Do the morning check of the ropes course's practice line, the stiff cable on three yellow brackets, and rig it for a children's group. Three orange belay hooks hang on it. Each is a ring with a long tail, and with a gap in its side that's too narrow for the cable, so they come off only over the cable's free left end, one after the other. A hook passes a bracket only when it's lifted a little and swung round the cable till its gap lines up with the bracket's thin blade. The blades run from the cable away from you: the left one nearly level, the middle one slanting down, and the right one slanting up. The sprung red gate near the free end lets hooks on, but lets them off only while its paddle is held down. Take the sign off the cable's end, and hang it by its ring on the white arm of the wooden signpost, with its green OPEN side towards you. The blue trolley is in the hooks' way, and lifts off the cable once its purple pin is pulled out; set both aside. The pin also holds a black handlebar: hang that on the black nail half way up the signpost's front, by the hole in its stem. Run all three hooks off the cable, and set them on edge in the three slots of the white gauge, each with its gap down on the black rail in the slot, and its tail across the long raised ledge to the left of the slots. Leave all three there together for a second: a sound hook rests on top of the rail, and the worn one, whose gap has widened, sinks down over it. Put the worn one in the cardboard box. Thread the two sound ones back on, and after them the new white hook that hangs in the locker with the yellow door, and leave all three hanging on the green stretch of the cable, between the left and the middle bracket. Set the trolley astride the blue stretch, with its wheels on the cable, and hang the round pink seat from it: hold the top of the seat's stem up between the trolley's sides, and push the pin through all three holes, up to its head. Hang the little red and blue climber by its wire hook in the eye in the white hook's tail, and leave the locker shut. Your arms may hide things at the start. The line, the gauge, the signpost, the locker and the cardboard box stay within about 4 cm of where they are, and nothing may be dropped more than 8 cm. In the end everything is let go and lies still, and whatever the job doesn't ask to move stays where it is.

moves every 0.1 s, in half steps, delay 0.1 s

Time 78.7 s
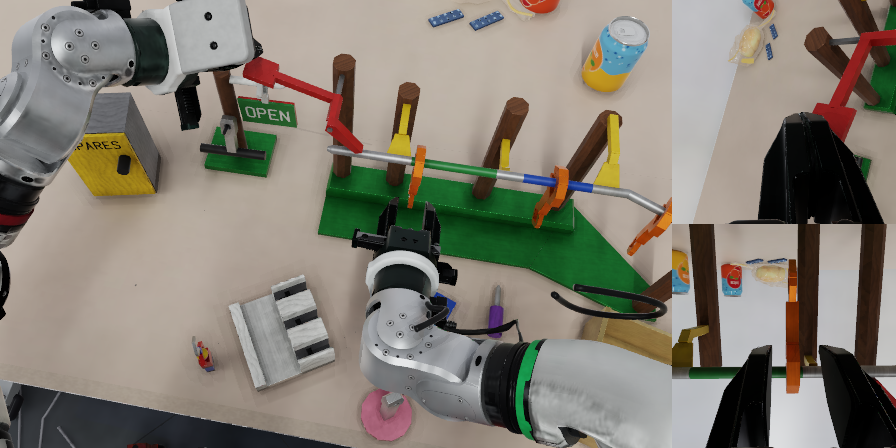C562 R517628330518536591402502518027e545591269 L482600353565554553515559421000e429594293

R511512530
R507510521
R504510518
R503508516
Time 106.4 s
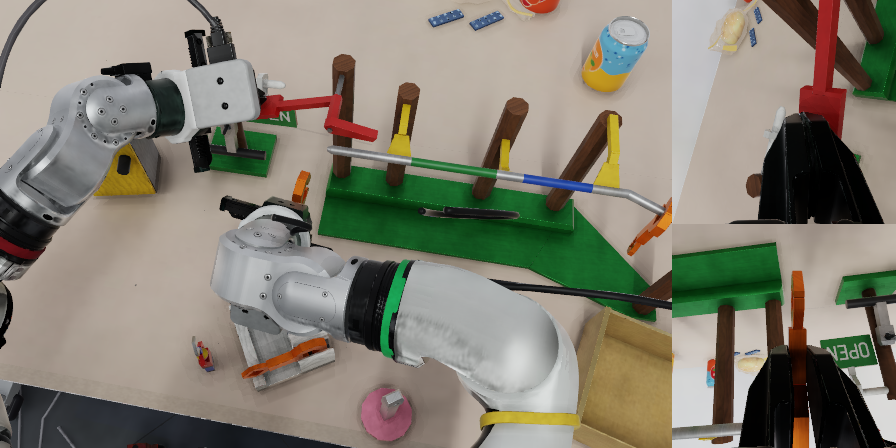C562 R487633326513580558405493531009e524590280 L481617353565554553515560421000e425603291

R492518473471532525492e488490501
R494520473471532525492
R494522473469532525492
R492520473471532525492
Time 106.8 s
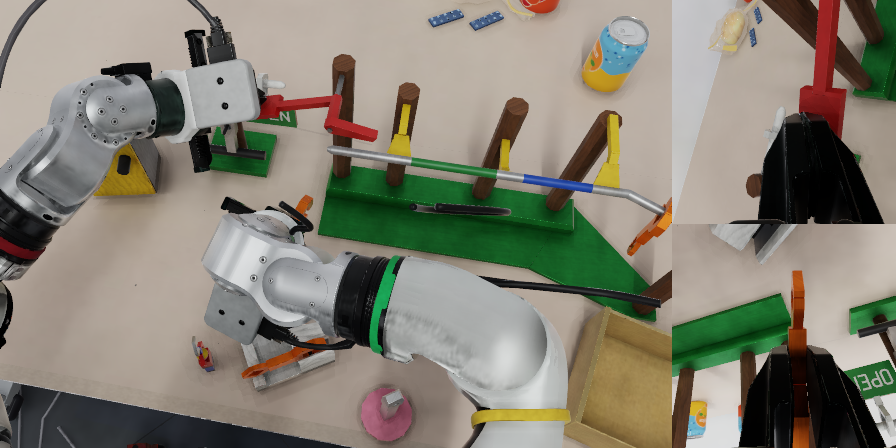C562 R486638320509592539415487551009e523591280 L481617353565554553515560421000e425603291

R490518472471530525492
R490516472471530525492e500496500
R490516472471530525492e500494500
R492518471469530525492
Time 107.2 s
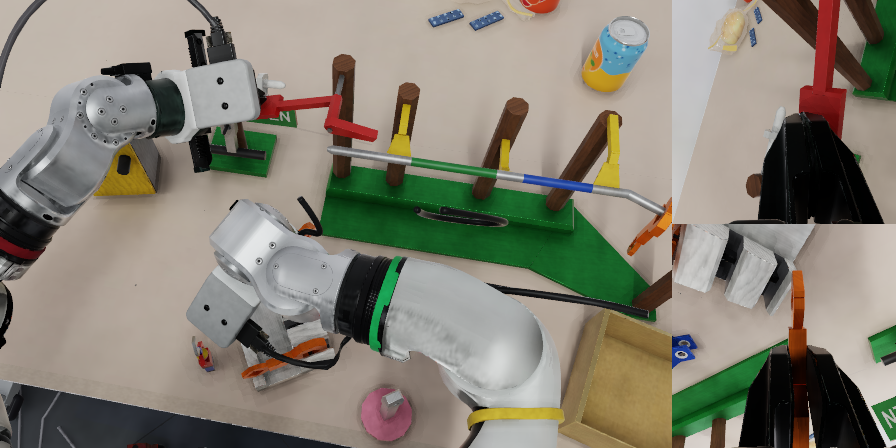C562 R484641316502597524425486564009e523593281 L481617353565554553515560421000e425603291

R494520473469532525492
R490516474469532525492
R489514476471532525492
R488514474471530525492
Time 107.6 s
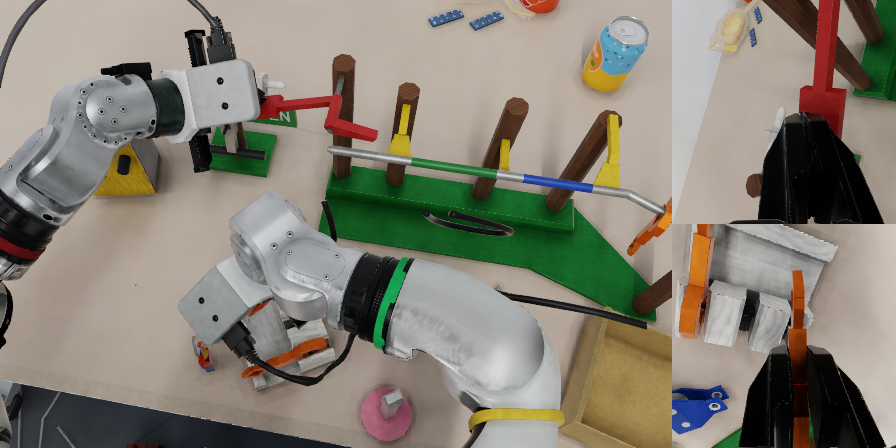C562 R483645311491599506439489579009e524595281 L481617353565554553515560421000e425603291

R490506482481520516492e506498499
R493504485483518516492e508494498
R497506484483518514492
R496510482481520516492
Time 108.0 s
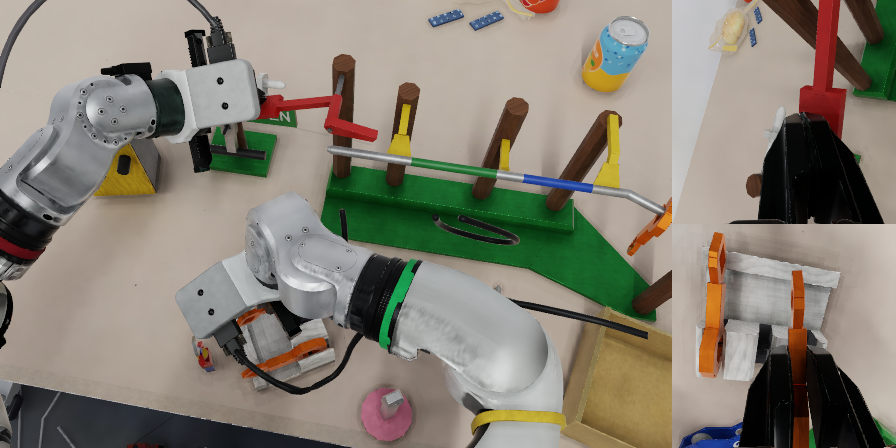C562 R481648307481598496450493586009e525597280 L481617353565554553515560421000e425603291

R496504491488514511492
R494500493490512510492
R494502489488512511492
R493504487485514514492
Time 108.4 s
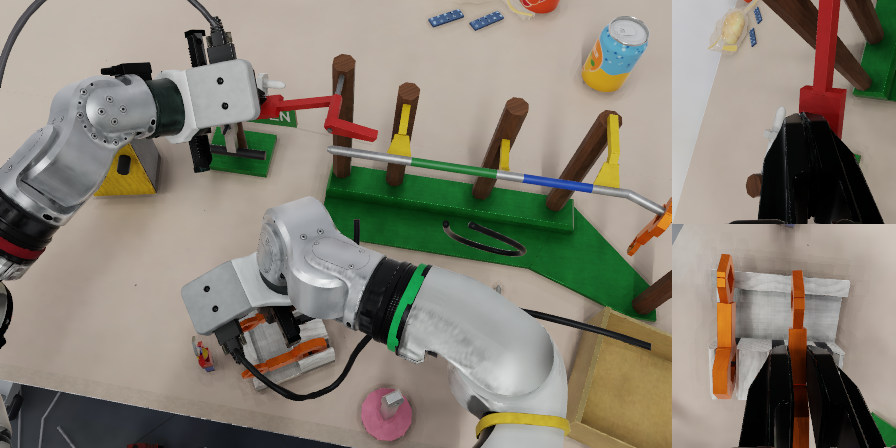C562 R481650305475596491457497590009e527599280 L481617353565554553515560421000e425603291

R493504487485514514492
R494500493490510510492
R497496497495506505492
R500494500
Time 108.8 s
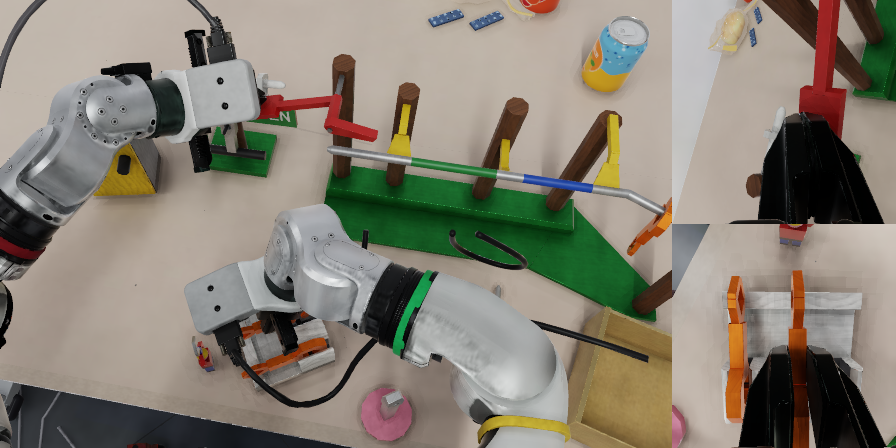C562 R480651304470594487462501592009e527601280 L481617353565554553515560421000e425603291

R500494500
R498494500
R498494500
R498496502
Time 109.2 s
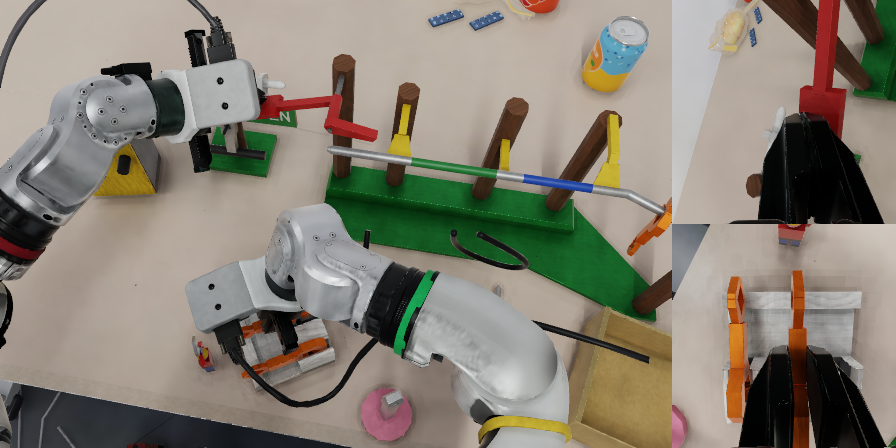C562 R480651303469594486462501593009e527601280 L481617353565554553515560421000e425603291

hold
hold
hold
hold
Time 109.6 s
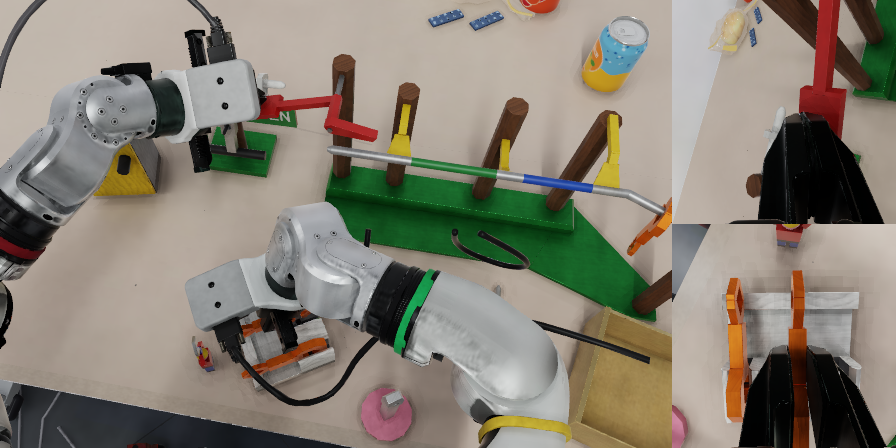C562 R480650304469594487463501593009e527602280 L481617353565554553515560421000e425603291

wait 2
R500508498
R502516498
R502524498
R502528498
R502530500
R504532501
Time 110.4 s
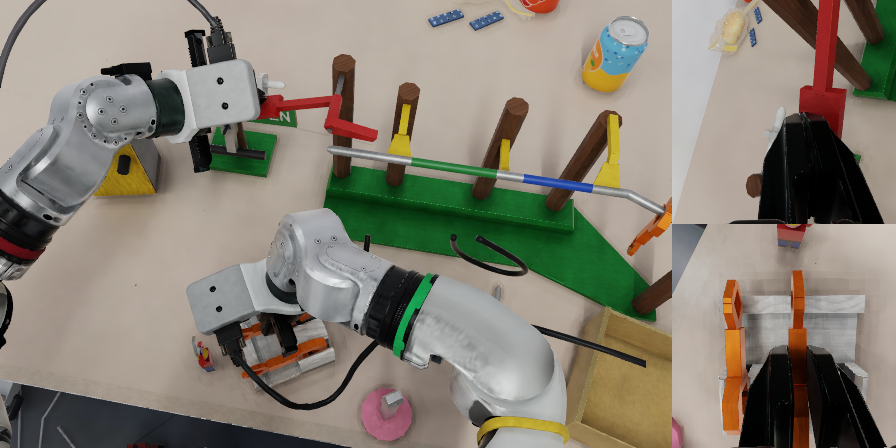C562 R480654303468594486463501593009e527603280 L481617353565554553515560421000e425603291

R504524499
R502514500
R502506500500500498518
R502506500500500500518
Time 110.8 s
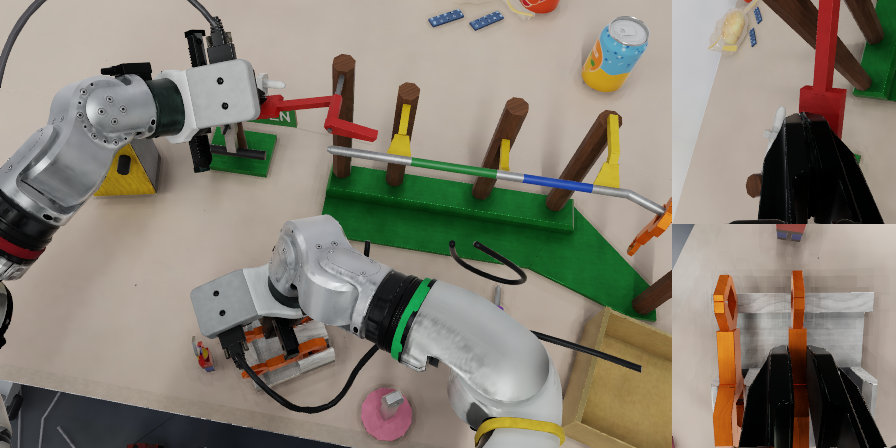C562 R480656304468594486463501593018e527605279 L481617353565554553515560421000e425603291

R502506500500500500514
R502506498
R504504499
R504502499
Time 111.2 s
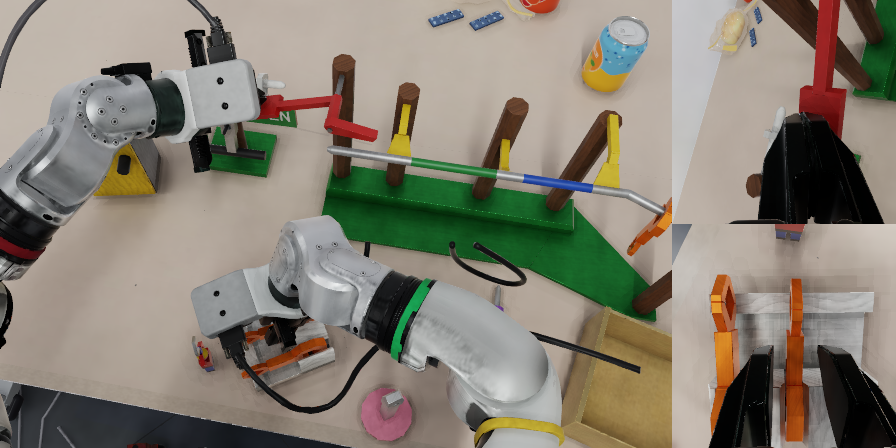C562 R480656304468594486463501593025e527605279 L481617353565554553515560421000e425603291

hold
R502472500
R504444499500500498500
R527432502508496490500
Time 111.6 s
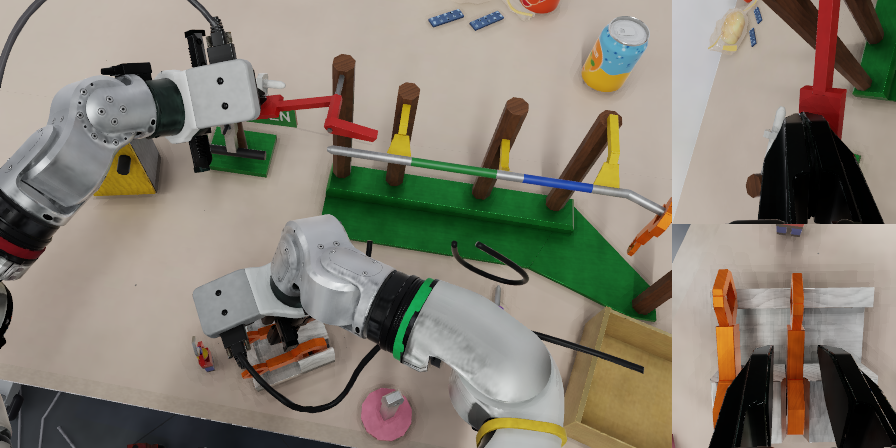C562 R482651304470595488463500593025e529601279 L481617353565554553515560421000e425603291

R549440501514492481500
R571462505521490473500
R577478506524488468500
R554490503516490478500
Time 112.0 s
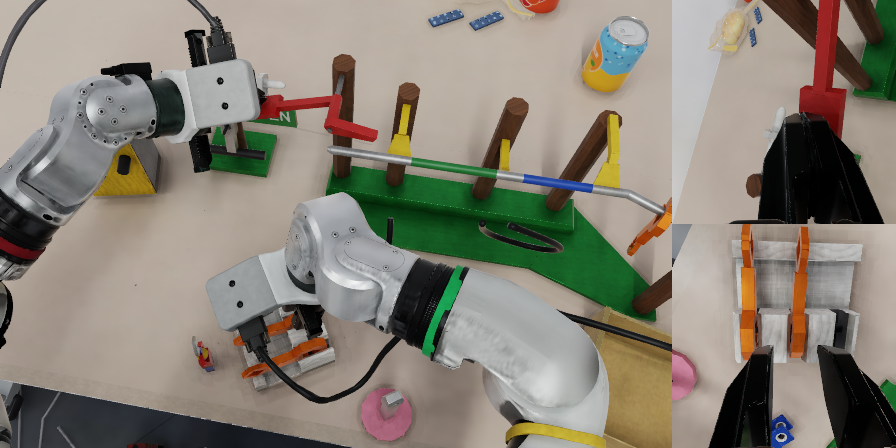C562 R492644305483598497459496591025e533594277 L481617353565554553515560421000e425603291

R556490504518490478500
R565488508519490473500
R553488509518492478500
R555490506518490478500e517468482
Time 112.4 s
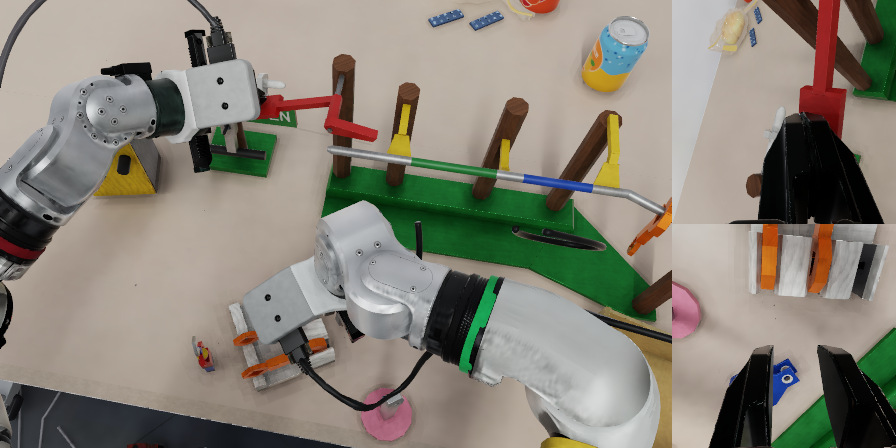C562 R503642306498600507452493588025e538589274 L481617353565554553515560421000e425603291

R565488508521488475500e522464477
R557490508516492478500
R557494506515490476500
R566488510519490473500
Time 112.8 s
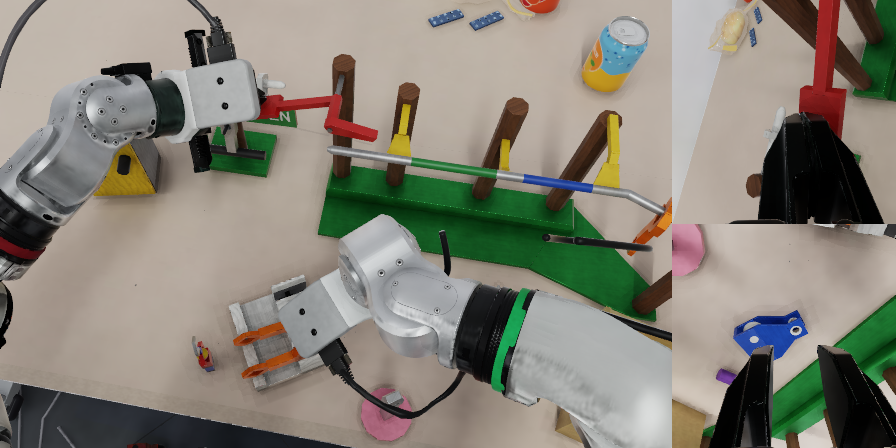C562 R513640307511598518446491584025e542585270 L481617353565554553515560421000e425603291

R555488508518492480500
R555490508518492478500
R566488510521490473500
R556488510518492478500
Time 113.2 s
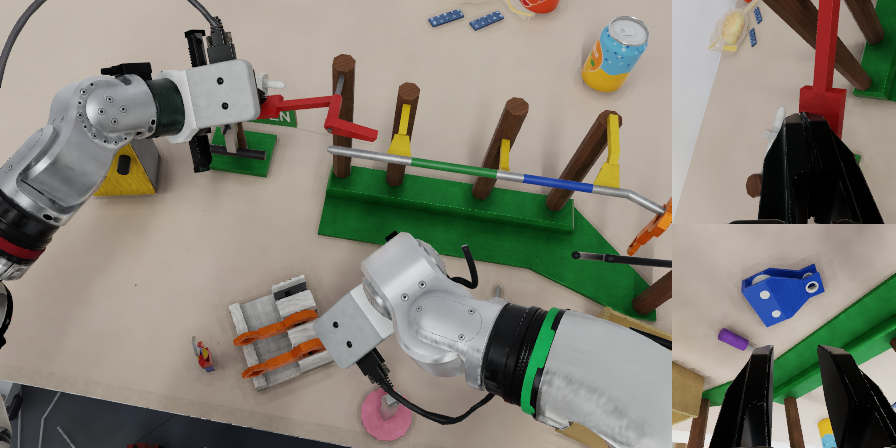C562 R524638308523593530441489580025e546582266 L481617353565554553515560421000e425603291

R557488510517490476500
R566486510521488473500
R557486510518492478500
R557490508517490476500
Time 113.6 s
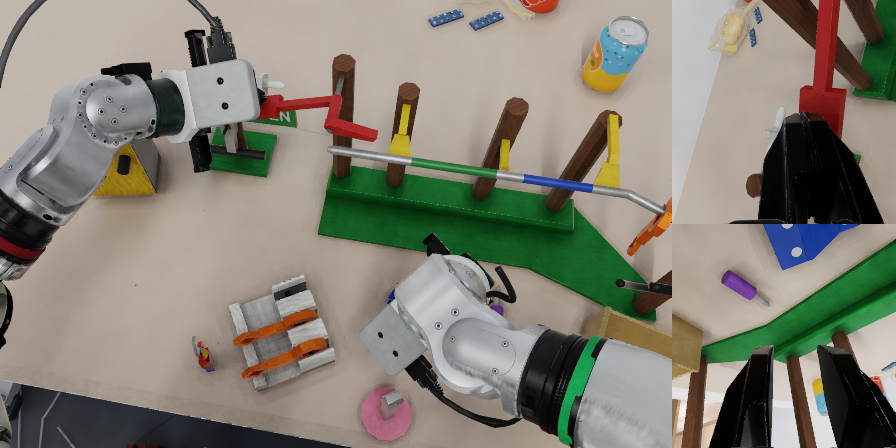C562 R534635309533585540436489576025e549581260 L481617353565554553515560421000e425603291

R564486513519490473500
R555488508516492478500
R557488510517490476500
R566486510520488471500
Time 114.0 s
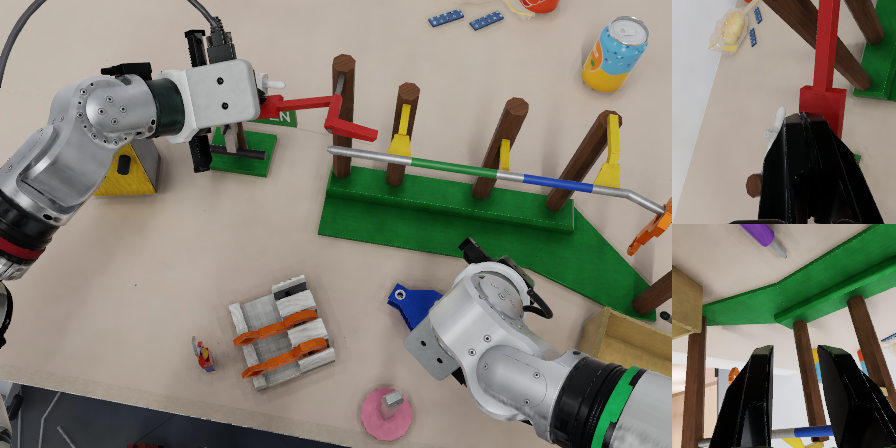C562 R542634311540578549431490572025e552581256 L481617353565554553515560421000e425603291

R557488508517492476500
R555488508517490474500
R564486511519488473500
R557488508515492476500
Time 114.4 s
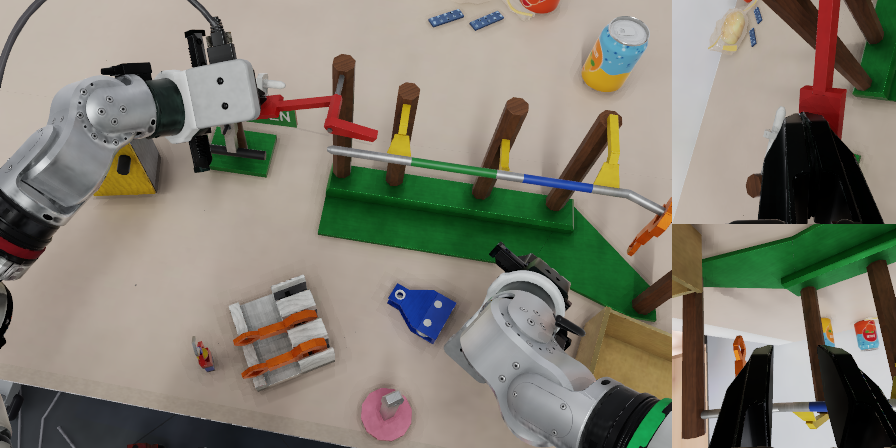C562 R552631312547564560426492567025e554582251 L481617353565554553515560421000e425603291

R555490508513492477500
R553492509513492477500
R559490506515494476500
R538494504511496483500
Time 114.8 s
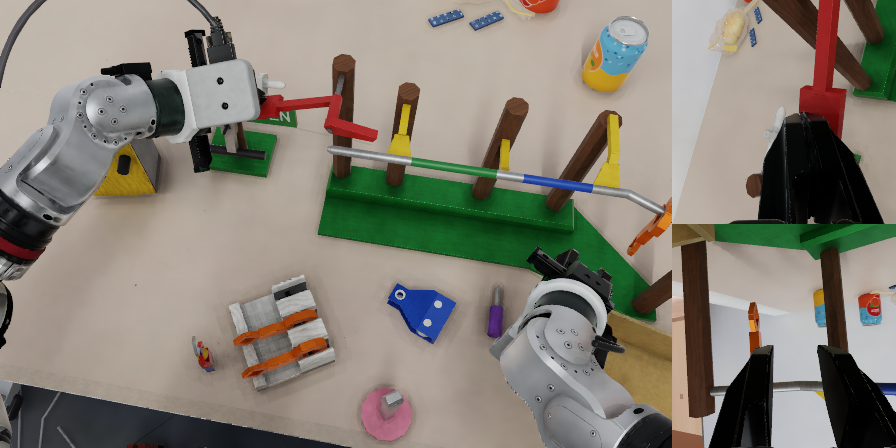C562 R562629313552551568422496562025e556583247 L481617353565554553515560421000e425603291

R532492505510496488500
R532494505508496488500
R535494502508498488500
R529496502508498488500
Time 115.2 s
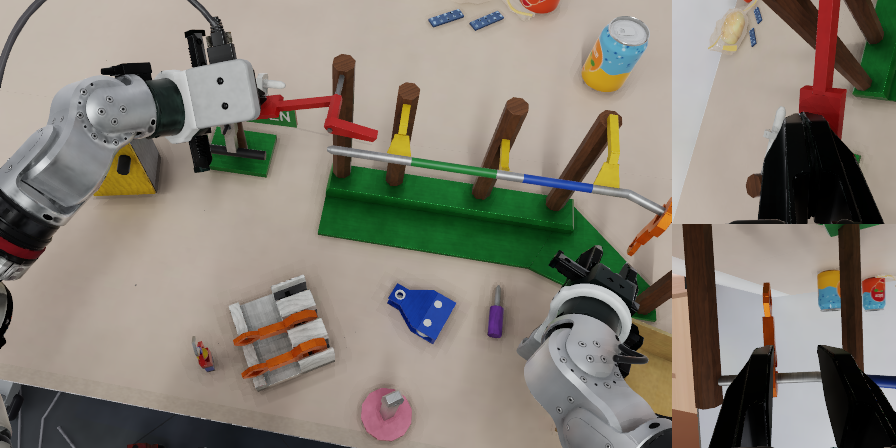C562 R566628314553545572420498560025e557584245 L481617353565554553515560421000e425603291

R525496503506498490500
R523496501506498490500
R523496501506498490500
R523496501507498492500
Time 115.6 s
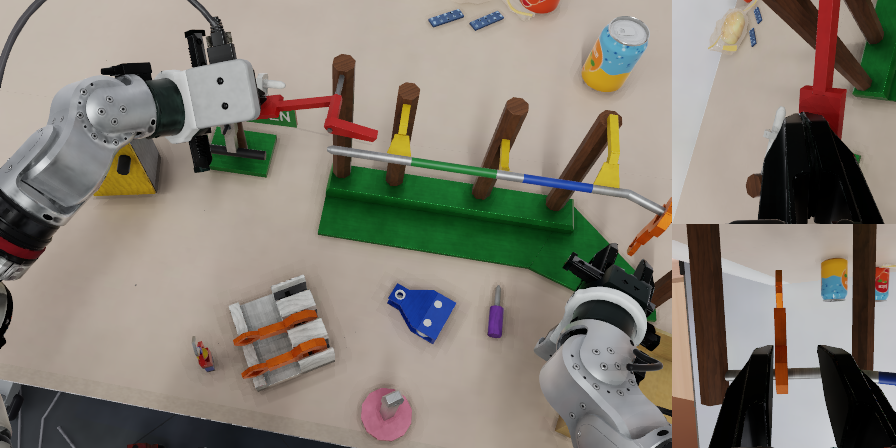C562 R569627314554540574419499559025e557585244 L481617353565554553515560421000e425603291

R519496502505500493500
R512498499
R508502498e503508495
R504502499e503508495
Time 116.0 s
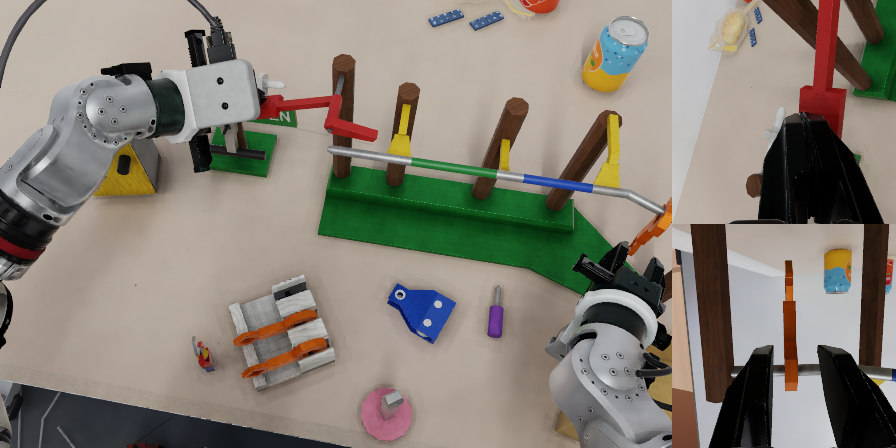C562 R571627314554538575419500559025e558585244 L481617353565554553515560421000e425603291

R503496503
R503492505
R504500501
hold
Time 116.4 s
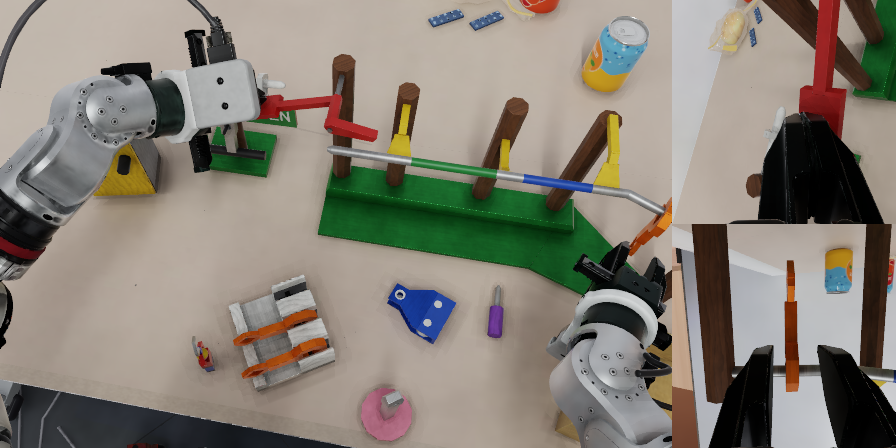C562 R571627314555537575419500559025e558586244 L481617353565554553515560421000e425603291

hold
hold
hold
R511508512
